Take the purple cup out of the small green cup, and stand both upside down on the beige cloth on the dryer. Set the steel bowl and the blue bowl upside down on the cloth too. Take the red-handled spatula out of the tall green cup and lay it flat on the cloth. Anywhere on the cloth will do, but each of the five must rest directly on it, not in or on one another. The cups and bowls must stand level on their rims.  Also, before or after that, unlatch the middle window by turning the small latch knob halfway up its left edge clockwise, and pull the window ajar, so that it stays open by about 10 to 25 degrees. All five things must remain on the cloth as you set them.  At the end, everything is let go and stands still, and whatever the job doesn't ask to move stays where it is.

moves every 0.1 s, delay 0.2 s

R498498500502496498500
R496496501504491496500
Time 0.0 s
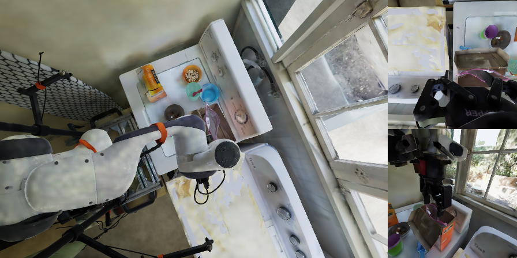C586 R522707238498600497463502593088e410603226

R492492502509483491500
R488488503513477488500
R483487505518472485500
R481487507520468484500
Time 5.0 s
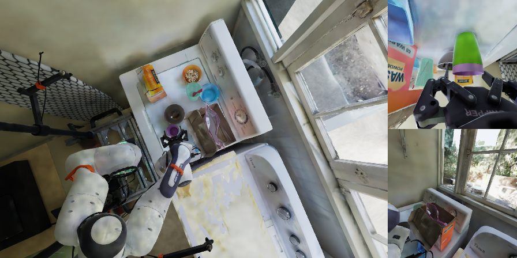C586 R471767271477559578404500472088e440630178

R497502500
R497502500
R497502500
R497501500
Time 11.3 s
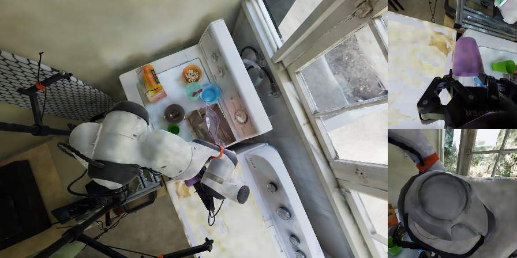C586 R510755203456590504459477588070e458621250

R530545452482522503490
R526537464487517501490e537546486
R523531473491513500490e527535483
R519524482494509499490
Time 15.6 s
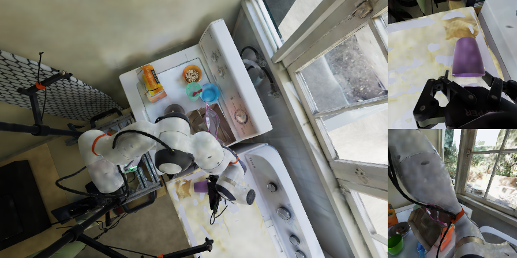C586 R521787184450587495490500599088e485654250

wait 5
R497496499500500494500
R494494499501500489500
R488490501503500481500
R483487505506500474500
R478487507507500468500
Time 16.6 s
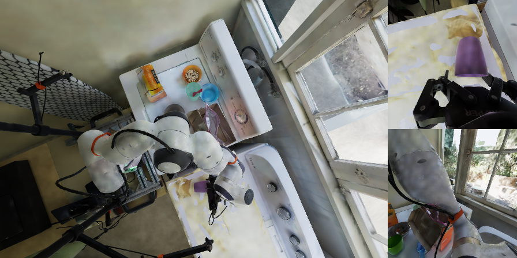C586 R521787182456589493489503599088e483651250

R473488508508500464500
R473494510509500465500
R475498510508500468500
R482498506507500472500
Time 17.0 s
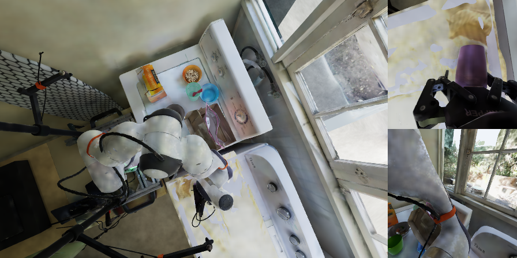C586 R517787181485599495490504599088e477639247

R489498502505499476500e483476438
R496497499504499481500
R500497499503498485500
R504496499501498490500
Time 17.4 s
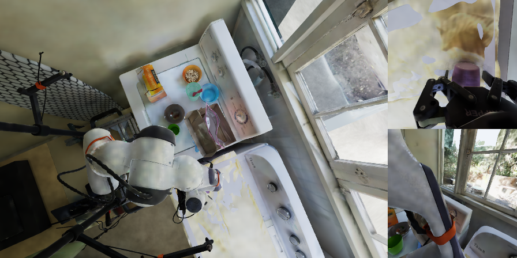C586 R509789183514599501491500600088e472630232

R506496502500498494500
R508497505501499496500
R508497505501499497500
R507497503501500497460
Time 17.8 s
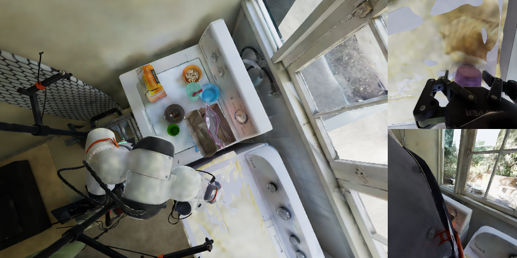C586 R508789182520598502490500600088e471629226

R506497501500500497460
R505497500500500498460
R504498498500500498460
R503499497500500499460
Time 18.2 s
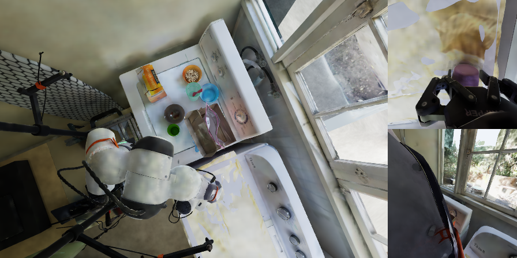C586 R509789183521598502490500599071e470628226

R502500498500500500460
R502501499500500500460
R501501500500500500460
R501501500500500500460
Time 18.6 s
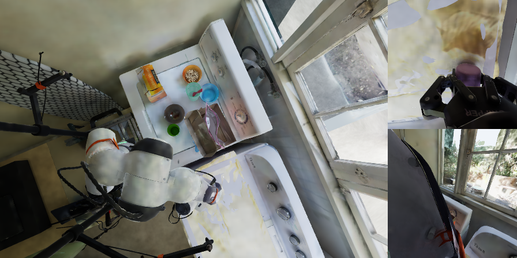C586 R509788183523597503490500600056e470628225

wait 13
R500491500
R500479499
R502467513503492502490
R503457529506485504490
R502455549509476507490
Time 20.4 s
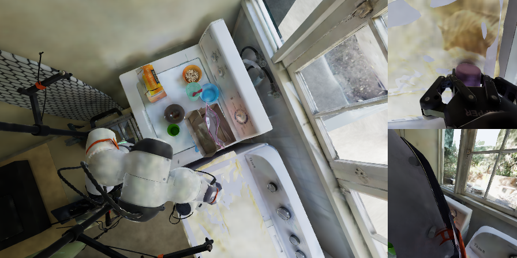C586 R510786182522598503487500599056e468626226

R500457565511470509490
R495458563510467513490
R491459554507465515490
R486449526501466518490
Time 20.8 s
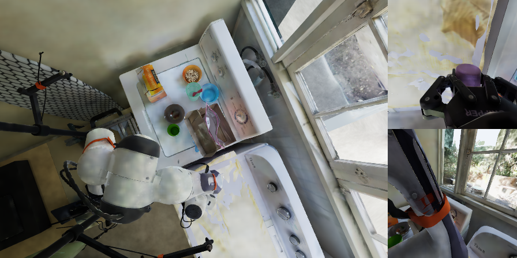C586 R515777192513598513463493593056e461620228

R482440501496468520490
R481436474487472520490
R481437457480475519490
R483447448474478516490
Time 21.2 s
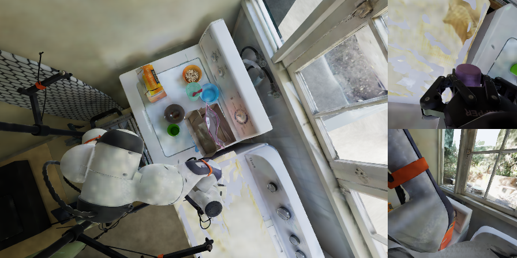C586 R514764198490599513433484572056e451613230

R484458445470480514490
R488470442467482512490
R491478440465483511490
R495485436463484509490
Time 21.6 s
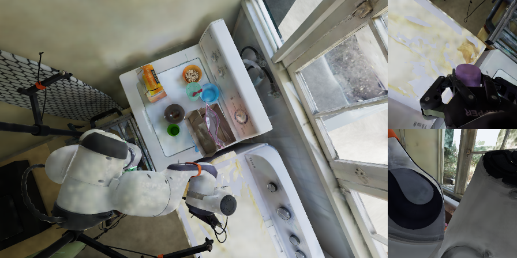C586 R511749181476596483418489556056e443609229

R499490431462484507490
R504498425461483506490
R509504421461481505490
R513511416462480505490
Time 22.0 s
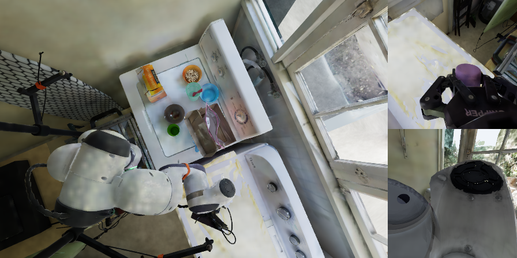C586 R509744159476578443408500539056e448612231

R517516413463479504490e577559531
R520521414466479504490e581573527
R522527415470479504490
R521532424476481504490
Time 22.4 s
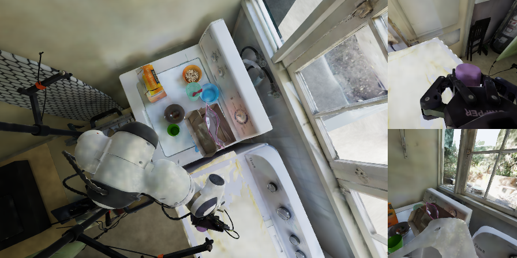C586 R511746138486556418402505520056e461621237

R521534431480482504490
R520534445485484503490
R519534455488486502490
R517534469493489500490
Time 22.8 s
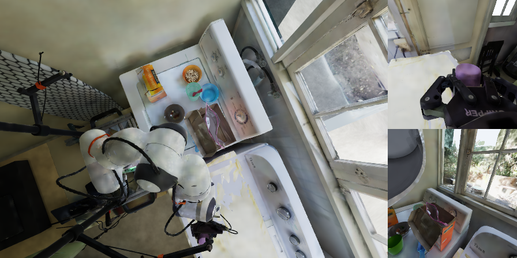C586 R514754117499534406400501502056e480641239

R514533479496492499490
R511529488498495498490
R509525494499497497490
R508520496499497497490
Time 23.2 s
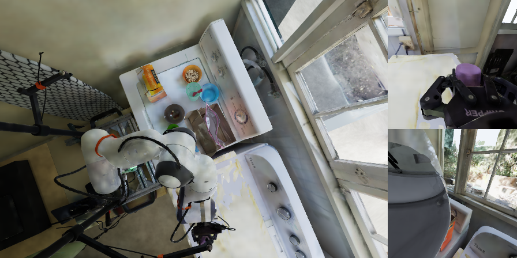C586 R517764108506527404400497493056e488657238

R506516497499498496490
R504512496499499496490
R504510496499499496490
R503508496499499496490
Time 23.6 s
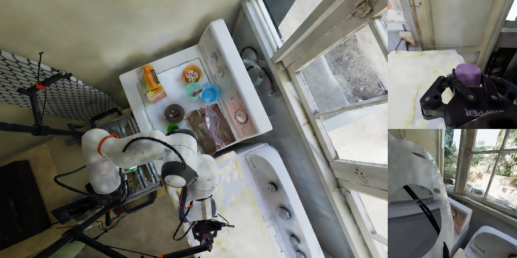C586 R518771108508527404400497491056e490664237

R503506496499499496490
R503503496499500497490
R503500496499500497490
R502500497499500497490
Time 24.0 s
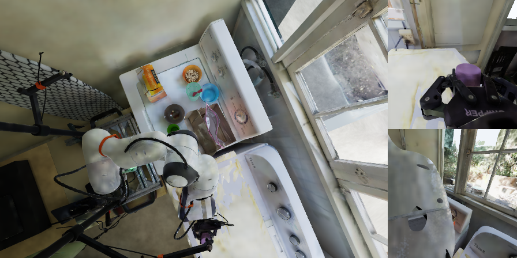C586 R518774108509527404401497490056e491666237

R502500497499500497490
R502500497499500497490
R502500497499500497490
R501500498500500497490
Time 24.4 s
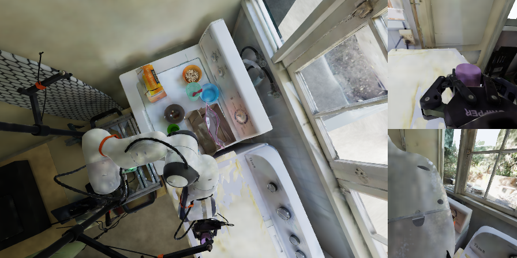C586 R519774108509527404401497490056e491667236

hold
hold
hold
hold
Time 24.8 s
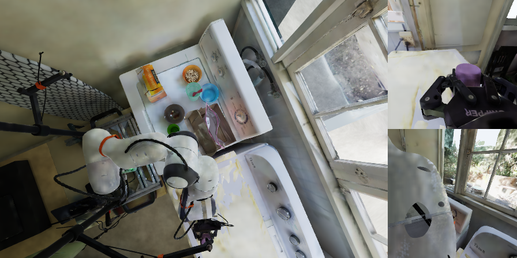C586 R519774107509526404400499491056e491667235

hold
hold
R500500501500500500532
R500499502500500500532
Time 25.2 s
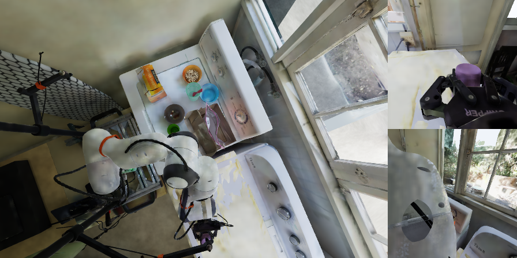C586 R519774107510526404401500490056e491667235

R500499501500500500532
R500498500500500500525
R500496499500500500516
R499496499500500500508
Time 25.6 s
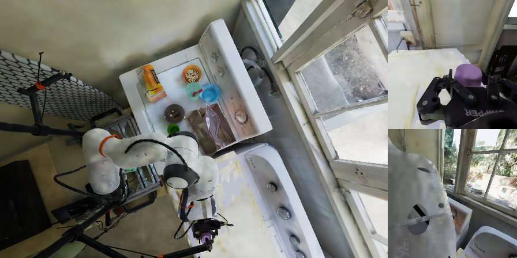C586 R519775107510526404401500490076e491667235

R499497499
R498498499
R498499500
R498499500
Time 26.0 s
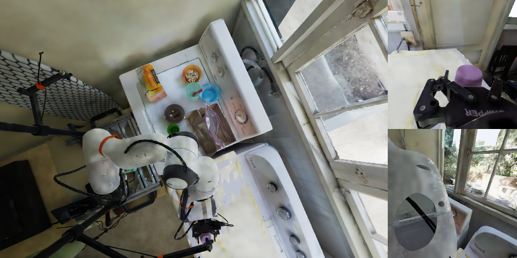C586 R519774107510527404401500490088e491666235

hold
hold
hold
hold
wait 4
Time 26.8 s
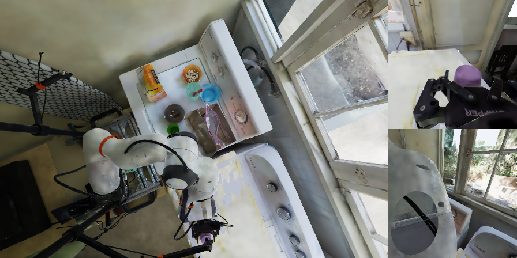C586 R519774107510527404401500490088e491666235

hold
R500490505
R500480510
R499464520501500500500
R497452529503500499500
R494468548515500496500
R490489564528500494500
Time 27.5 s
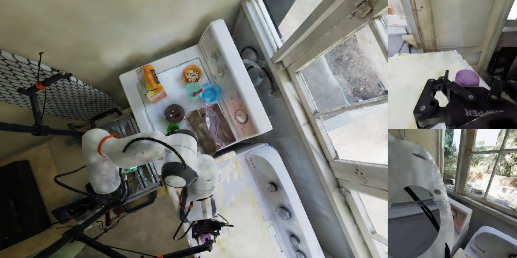C586 R519768109510525404401501489088e489662238

R486509576537501492500
R484517581540502490500
R483520584541502490500
R485522587541502490500e459443457
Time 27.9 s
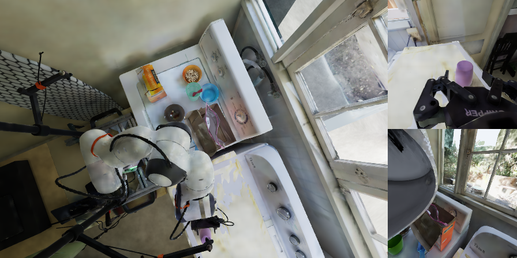C586 R518765126514547413401508489088e482645241

R485520588540503490500e460450453
R486515587540505491500
R486508586538505492500
R486504586535506493500
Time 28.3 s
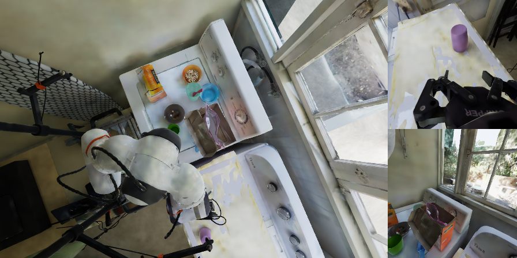C586 R513774153518577439402519496088e472630232

R485500586533506494500
R483498587531506496500
R480495586529506497500
R478493584528507498500e468486464
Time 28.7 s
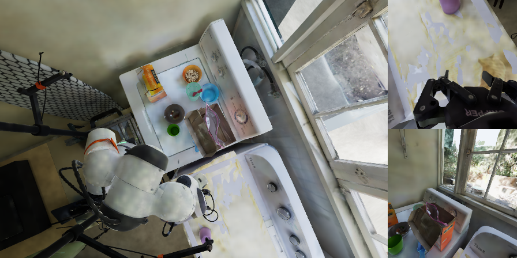C586 R507777183521594473403524510088e462622219

R475489583526507499500
R472486581524506500500
R469481579523504501500
R467478578522502501500
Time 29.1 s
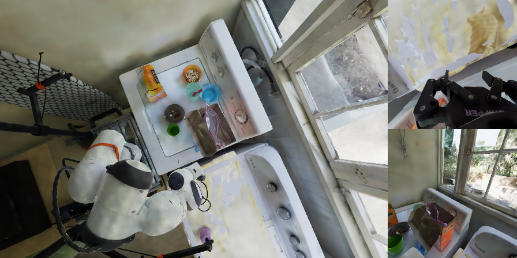C586 R501776206521598495404522520088e454618211

R463472575523499502500
R460468572523497503500
R457462565525495504500
R456458561526493505500
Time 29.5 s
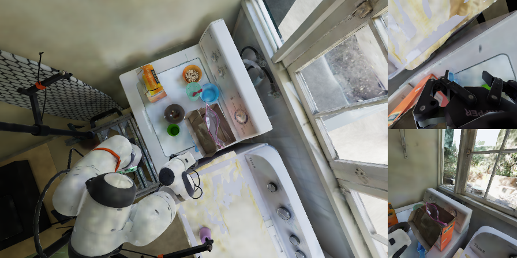C586 R490770231519596518404515523088e445616203

R460456552526493504500
R464455546526494504500
R479474540521496502500e490511472
R492493538516497500500e503523461
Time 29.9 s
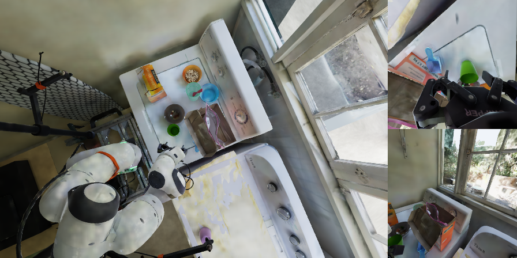C586 R473758250510589544402502518088e437615198

R505505533511499498500
R512511529508500498500
R515508521507501498500
R515504515506501498500
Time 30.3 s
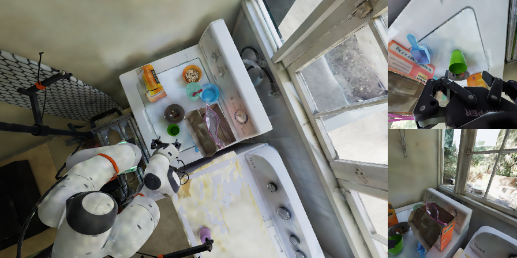C586 R468758257507586551401499515088e436617192

R515500509505501498500
R516499505504501497500
R516499504503501497500
R516498503503501497500
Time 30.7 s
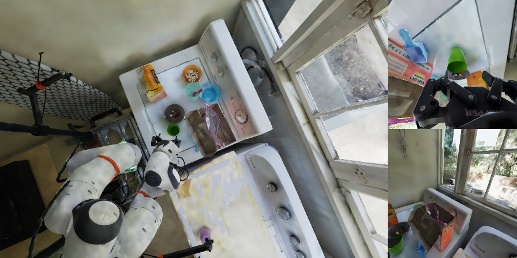C586 R467759260507585553401498515088e438620188

R515498503503501498500
R511498502503501499500
R506499502
R502499502
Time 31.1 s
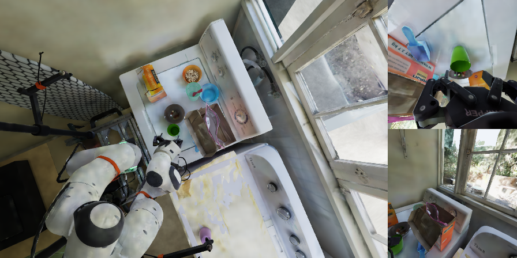C586 R471759260509584554401500516088e438622186

R499499502
R498499501
R498499500
hold
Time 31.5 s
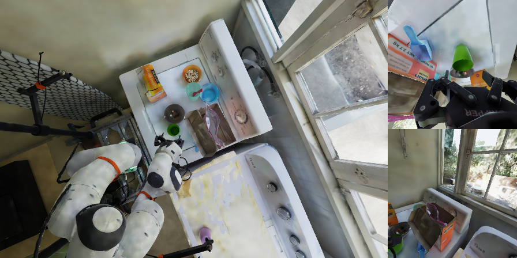C586 R472759261509582556401500516088e438623184

hold
R499499498
R499499498
R499499498
R499499498
hold
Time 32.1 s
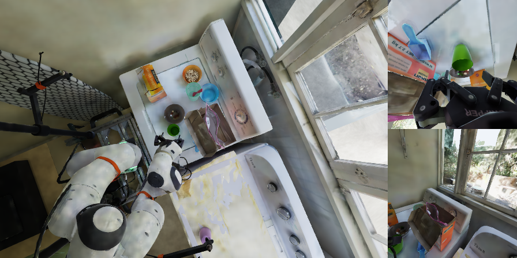C586 R472759261509582556401500516088e438623185

hold
hold
hold
hold
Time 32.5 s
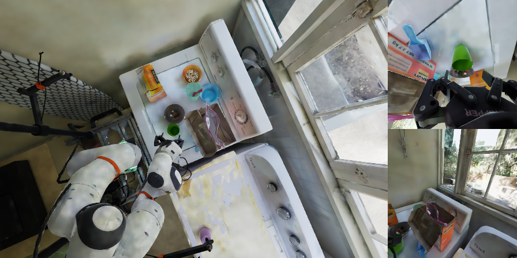C586 R472759261509582556401500516088e438623185

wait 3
R500509507
R501518512
R503529519
R504538526
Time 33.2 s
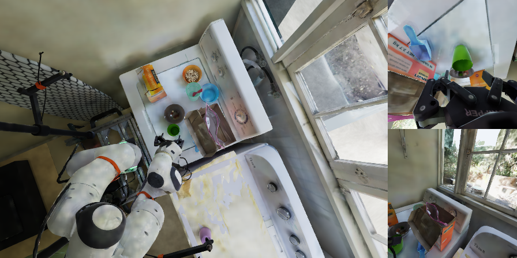C586 R472760261509583555401500516088e439623185

R506538529
R507536529504501500500
R507530524504501499500
R507525519504500499500
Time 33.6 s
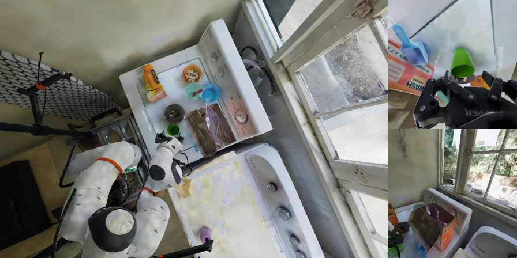C586 R471768265508585553401499516088e445630180

R505518513503499498500
R504513508502499498500
R503509505
R502508503
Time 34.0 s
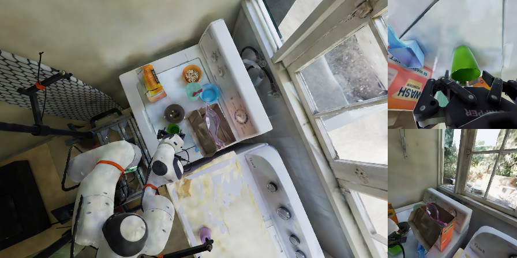C586 R473773270508583555402498517088e449639175

R502507502
R502507502
R501506503501498498460
R501504503501499499460
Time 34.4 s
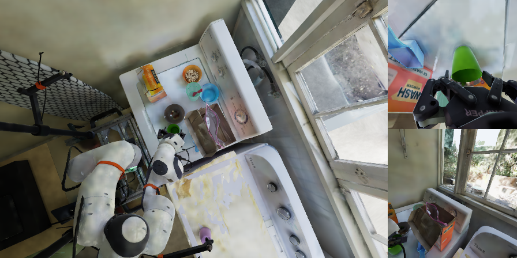C586 R473774270508583555402499517088e449641174

R500503503501500499460
R500501502501500500460
R500501500500500500460
R500501499499500500460
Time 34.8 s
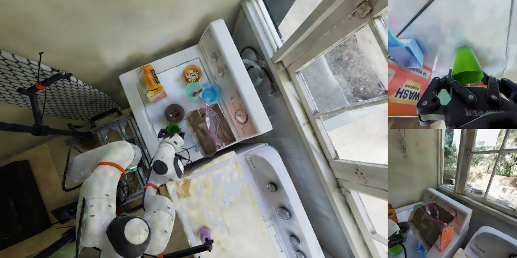C586 R473775271509583556401500516073e450643172

R500501498499500500460
R500501498
R500501498
R500501498
R500501498
R500501498
R500501498
R500501498
R500501498
R500501498
R500501498
R500501498
R500501498
R500490496
R499479494
R501466480497501500490
R502453467495501500490
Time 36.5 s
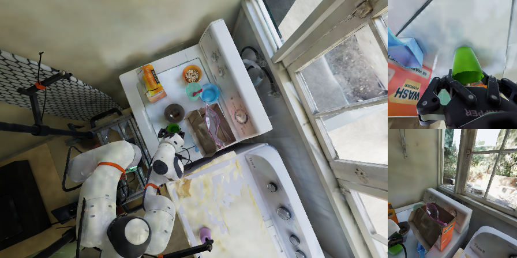C586 R473775271509583556401500516073e449641173

R515467447486505500490
R526486432476508501490
R533496423470512500490
R539496422470514499490
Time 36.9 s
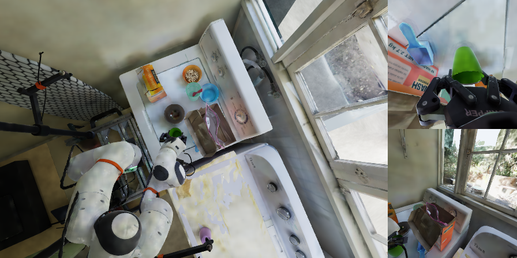C586 R478769261511585551402503517073e446631181

R546491424473517497490
R550489424475519496490
R552488426479521495490
R553490427482522495490
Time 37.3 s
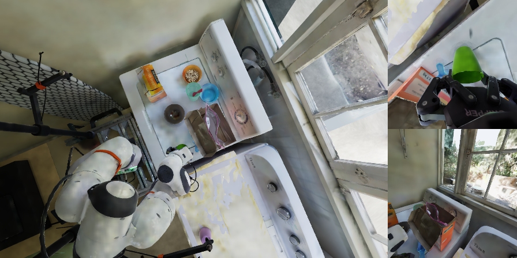C586 R488772236516596522404510527073e447618201

R552493430481523495490
R538496450486518497490e503496524
R538500448483519498490e504498517
R532502448480519503490
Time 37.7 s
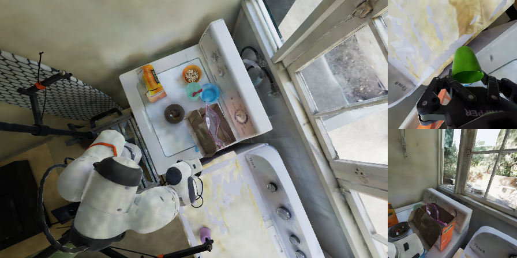C586 R502771214522597498412521542073e450614215

R517503460484516505490
R513505462482517509490
R510504464481522514490
R513503463481526518490
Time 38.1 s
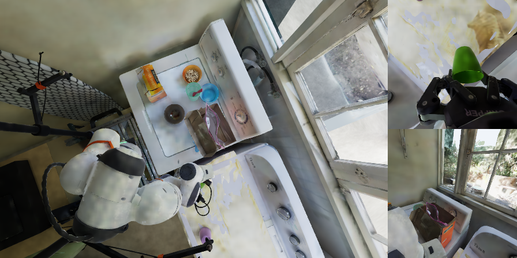C586 R514771197519594473420531552073e452615220

R515502474485528522490
R515504482489530523490
R512507491494531524490
R510510495498533524490
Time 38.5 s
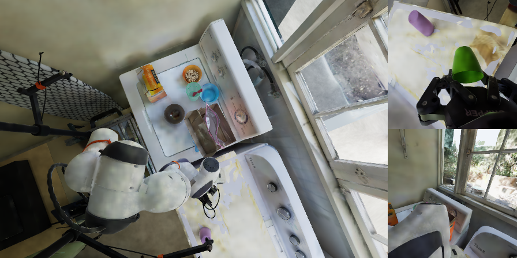C586 R516769184491587452430529566073e457617223

R509513500502534524490
R508516503505535523490
R508518505507533520490
R508519506509531517490
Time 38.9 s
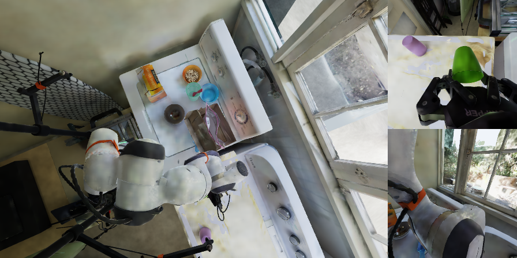C586 R516767181454578456450518585073e468626224

R507519507509527514490
R507518508508524512490
R508523509507519508490
R508527510506516506490
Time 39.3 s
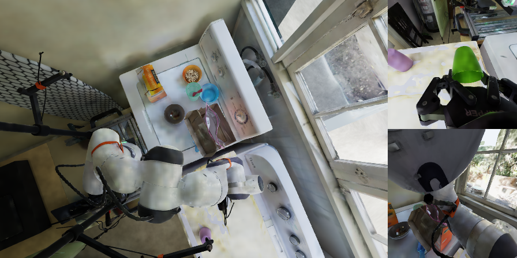C586 R515770181431569477475507596073e478640219

R508530509505511503490
R507530508504507501490
R507527508503505500490
R506524508502504500490
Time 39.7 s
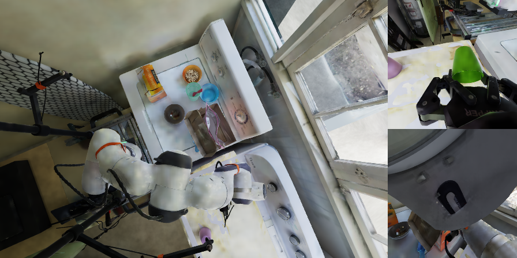C586 R515776182425564488486502599073e484650216

R506520508502504499490
R506518508502505498490
R506516507502505498490
R506515507502505498490
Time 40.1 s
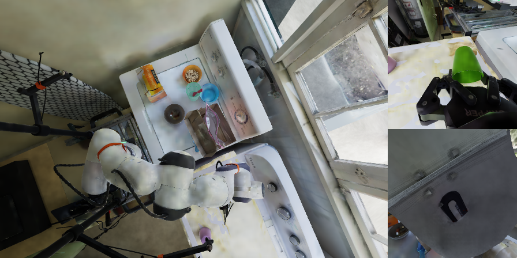C586 R516781182423563488486501599073e486655215

R506513507502505498490
R506511507502505498490
R506509507502505498490
R505508507502505497490
